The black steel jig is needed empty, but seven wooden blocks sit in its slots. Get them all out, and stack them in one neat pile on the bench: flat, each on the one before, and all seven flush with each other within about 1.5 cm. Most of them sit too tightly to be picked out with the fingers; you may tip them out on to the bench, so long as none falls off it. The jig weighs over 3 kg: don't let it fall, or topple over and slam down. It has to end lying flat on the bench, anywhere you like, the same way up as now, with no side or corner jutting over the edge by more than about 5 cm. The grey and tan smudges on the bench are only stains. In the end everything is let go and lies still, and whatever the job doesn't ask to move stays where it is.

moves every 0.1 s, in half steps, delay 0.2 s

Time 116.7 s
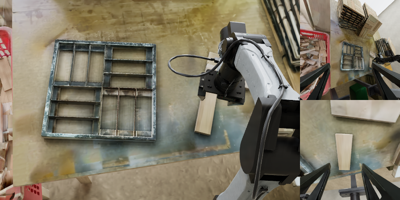C567 R562698336501600496598499482074 L422628320531563572587451505098

R493478507509502501500
R493476507509502501500
R493478507509500501500
R493478507509500501500
R494480505509500501500
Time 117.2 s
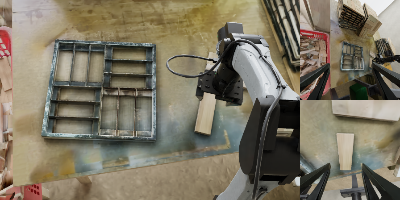C567 R561698336501600496598498480074 L422628320531563572587451505098

R495488504
R498496503
hold
hold
hold
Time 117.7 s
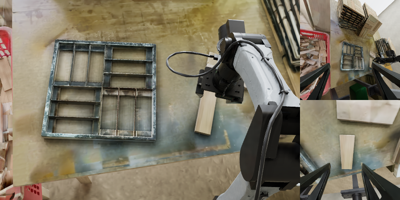C567 R561695337500600501598500480074 L422628320531563572587451505098

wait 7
R500528503
R501550506
R503560507
R502558511
R503546517
R503538517
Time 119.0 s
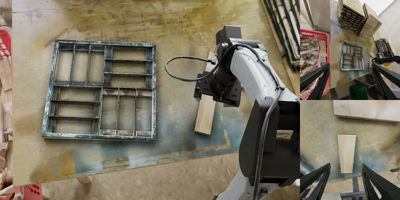C567 R561703336500600499598500480074 L422628320531563572587451505098

R502532514
R502528511
R503526509
R503524507
R502524504
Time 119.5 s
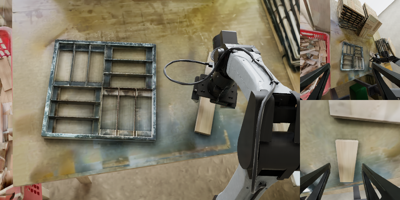C567 R561708338500600501598500480074 L422628320531563572587451505098

R502524504
R503520502
R502514501
R503510500
R503508500
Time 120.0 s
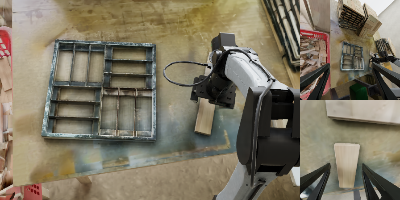C567 R561711339500600501598500480074 L422628320531563572587451505098

R503508500
R503508500
R502506497497502500460
R503504500497502500460
R502500501500500500460
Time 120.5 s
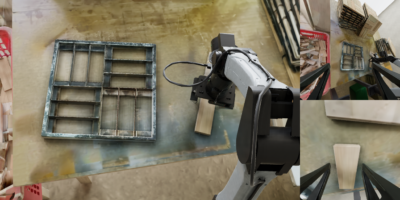C567 R561712339500600500598500480055 L422628320531563572587451505098

R500500500500500500460
R500500500500500500460
R500500500500500500460
hold
hold
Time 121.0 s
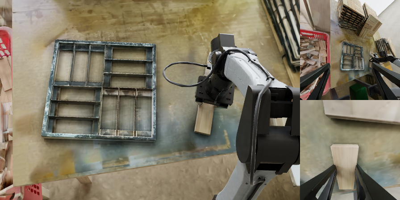C567 R561712339500600500598500480044 L422628320531563572587451505098

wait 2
R500454500
R500408500
R529406503500496500490
R559418502504494501490
R585444491503490500490
R594458485498486499490
R588454493501482498490
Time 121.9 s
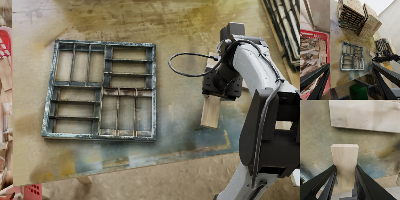C567 R570702339499600499598500480043 L422628320531563572587451505098

R584450502504478498490
R592436501503476500490
R600424496500476500490
R599440494498476499490
R590464487496476499490
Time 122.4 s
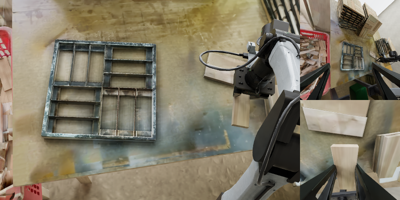C567 R587694341500600502599500486043 L422628320531563572587451505098

R574486481492476501490
R549494485492480501490
R543498491496484499490
R536500494498486499490
R538504495498488499490
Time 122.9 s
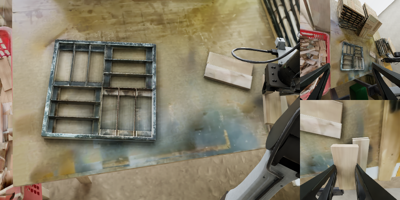C567 R603691340499600500600501496044 L422628320531563572587451505098

R539504496498490499490
R534502500501492498490
R528498502502492497490
R525494503502492497490
R527494504502494497490
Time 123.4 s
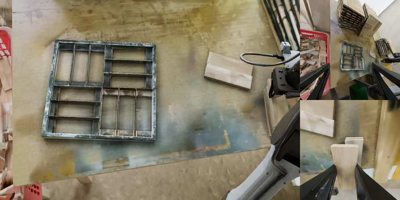C567 R608694339498600499600502499044 L422628320531563572587451505098

R528496505502494497490
R528498502502496497490
R520494502502496497490
R515492503502496497490
R511488505503496495490
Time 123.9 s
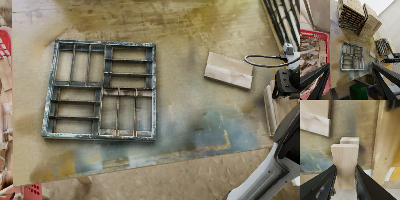C567 R610695339497600498600503501044 L422628320531563572587451505098

R511488505503498495490
R511490505
R511490505
R509490504
R508492503
R506494499
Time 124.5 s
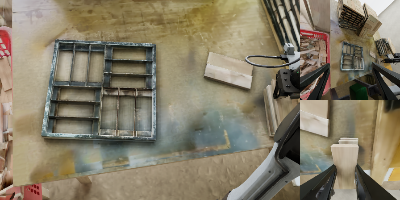C567 R611694340498600500600502502044 L422628320531563572587451505098

R504496498
R503496500
hold
hold
hold
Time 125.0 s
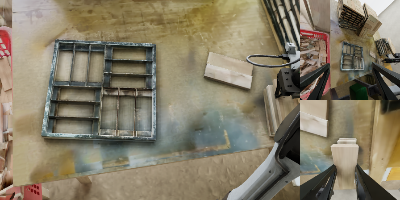C567 R612694340499600500600501502044 L422628320531563572587451505098

hold
R498508499
R498514499
R498520499
R496526495
R496528492
R495528494
R496530495
R496526495
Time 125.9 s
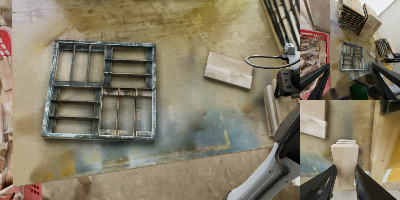C567 R612696340500600501600500502044 L422628320531563572587451505098

R495522494
R495518494
R494516491
R494516491
R494516491495500504523
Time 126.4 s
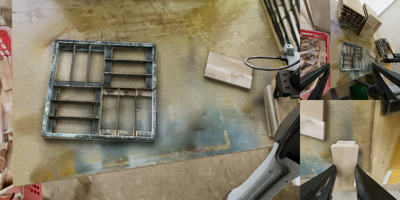C567 R613697341500600502600500502044 L422628320531563572587451505098

R496514492496500502523
R496510495498500503520
R496510495
R498506499
R498506499
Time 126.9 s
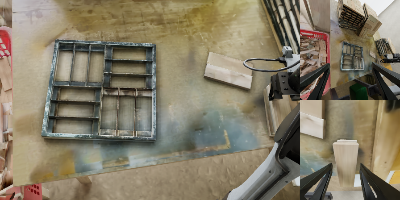C567 R612699339500600501600500502065 L422628320531563572587451505098

R500504500
hold
hold
hold
R500452500
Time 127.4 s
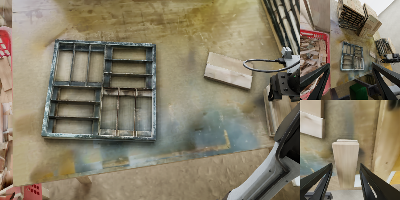C567 R612700339499600500600501502065 L422628320531563572587451505098

R499406502
R486408512501484498500
R467432516500470500500
R446470511493458503500
R439478518495450504500
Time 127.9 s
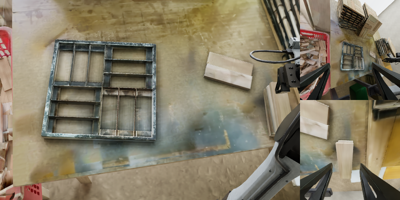C567 R612689342500600501600500508065 L422628320531563572587451505098

R443476529500448500500
R447482531500448500500
R449486531500448500500
R448490532500446500500
R448490532500446500500
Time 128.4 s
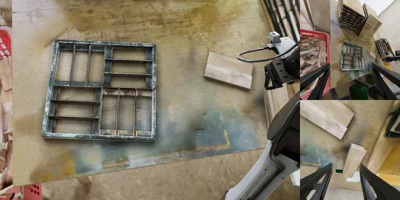C567 R602687347499600500592501539065 L422628320531563572587451505098

R449492531500446500500
R449494531500448500500
R449498531500448500500
R448510532500448500500
R448518532500446500500
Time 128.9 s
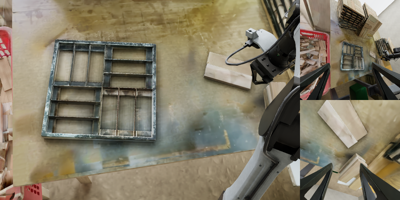C567 R593688352499600500577501564065 L422628320531563572587451505098

R448526532500446500500
R452528535503448500500
R465518529503462500500
R467514526503464500500
R468510524503466500500
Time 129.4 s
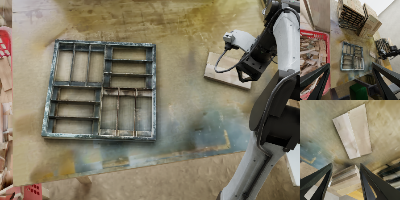C567 R584693357498600498554503584065 L422628320531563572587451505098

R467506526503468500500
R472500522503474500500
R475496522503478500500
R477494518503480500500
R477494518503480500500
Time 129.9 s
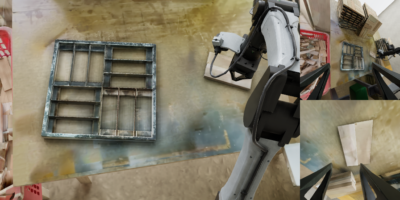C567 R580696360498600497539503592065 L422628320531563572587451505098

R474496516503480500500
R474496516503480500500
R475496514502480501500
R481494513503486500500
R486494510503490500500
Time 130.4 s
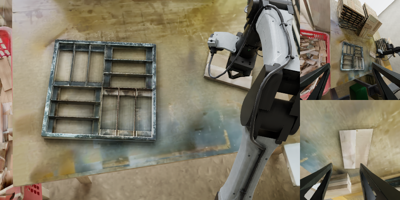C567 R577697362498600498529503596065 L422628320531563572587451505098

R487492508502494501500
R488492506
R488492506
R488494506
R488494504
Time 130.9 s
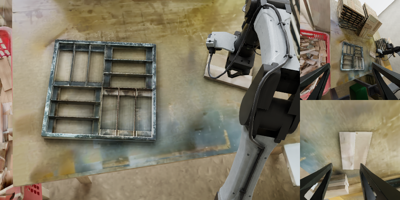C567 R577697363498600498527502596065 L422628320531563572587451505098

R492496501
R495498497
hold
hold
hold
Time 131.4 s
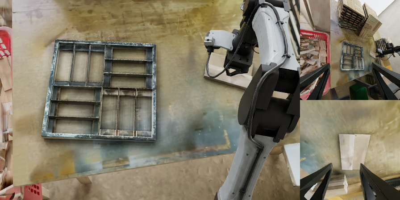C567 R576696363499600499525502597065 L422628320531563572587451505098

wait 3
R477514506
R453526511
R432538514
R422548514500500500500
R425554513
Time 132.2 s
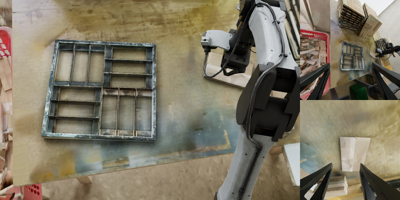C567 R570697364498600499523502597065 L422628320531563572587451505098

R433552516
R453552516503508500500
R471552514503508500500
R489550512501508498500
R499550512501508498500
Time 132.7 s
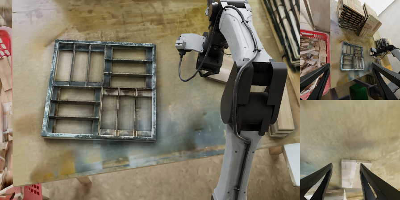C567 R557706366498600498520503598065 L422628320531563572587451505098

R500536507501506498500
R500522503
R502512501
R500510500
R515508496
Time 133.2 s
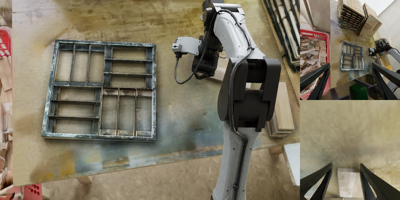C567 R556711368498600498522503598065 L422628320531563572587451505098

R528508491
R527506492
R533498494
R540498491
R544498489
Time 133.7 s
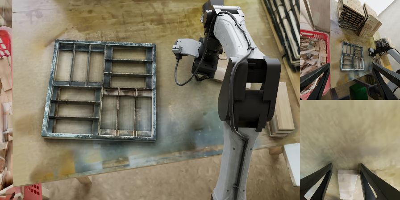C567 R557713367498600497522503597065 L422628320531563572587451505098

R538496490
R534496490
R534496487
R536496486
R539496486
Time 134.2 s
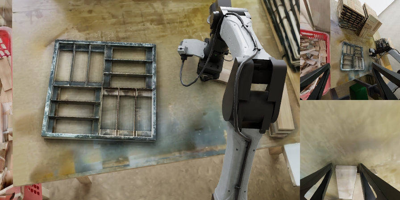C567 R561713367497600498522502597065 L422628320531563572587451505098

R542496485
R535496485
R528496488
R524496487
R522496489
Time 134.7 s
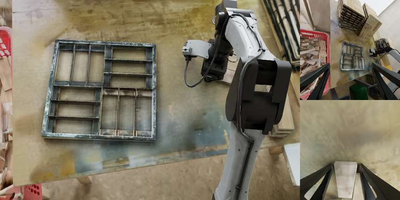C567 R564713366496600499522502597065 L422628320531563572587451505098

R521496488
R521496488
R520496489
R515496493
R508496496
R502496497
